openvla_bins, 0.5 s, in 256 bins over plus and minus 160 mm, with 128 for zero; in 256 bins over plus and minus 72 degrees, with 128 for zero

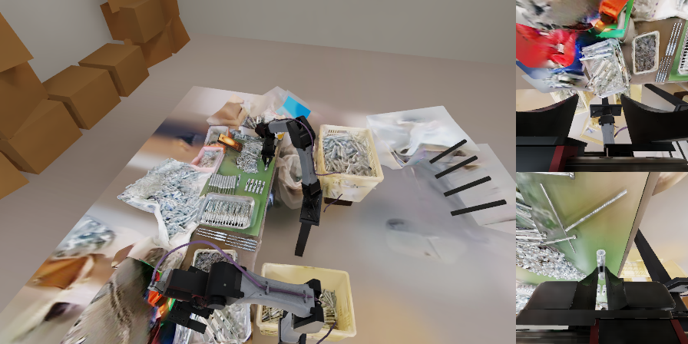R 52 -43 1492, -2 68 73, 98 17 -13, 13. L -160 381 726, -45 50 74, 25 -72 65, 87. Camera 1091, 0 -68 -73

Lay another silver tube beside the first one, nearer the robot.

92 136 105 127 124 126 0 128 128 128 128 128 128 255
